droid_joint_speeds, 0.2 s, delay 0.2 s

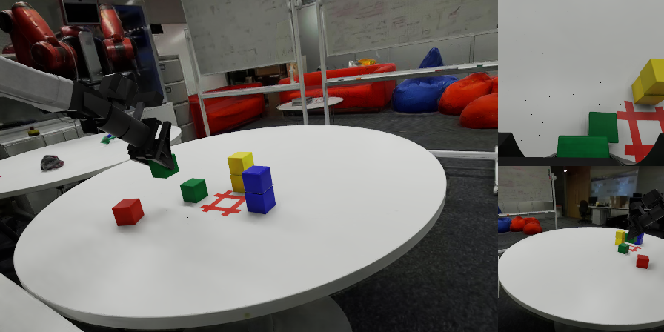R joints 5 110 81 -11 1 1, 507 42 113, 75 4 -65, 6 -100 1, 47. Camera 45 -583 328, 75 57 -32, 55 -82 -16

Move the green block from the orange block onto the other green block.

[-0.02, 0.09, 0.11, -0.04, 0.03, 0.01, 0.97]
